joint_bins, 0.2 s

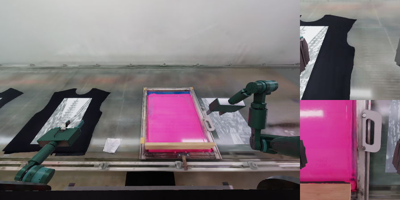R joints -77 63 116 -120 31 129 9, 457 -448 240, 21 3 -98, -3 -100 -4, 80. L joints 117 98 -92 -121 27 28 -23, 383 475 251, 92 1 -39, 1 -100 0, 80. Torso joints 30. Base. Camera 60 -3 833, 66 0 -75, 0 -100 0

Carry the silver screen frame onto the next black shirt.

128 128 128 128 128 128 128 255 128 128 128 128 128 128 128 255 128 136 127 128
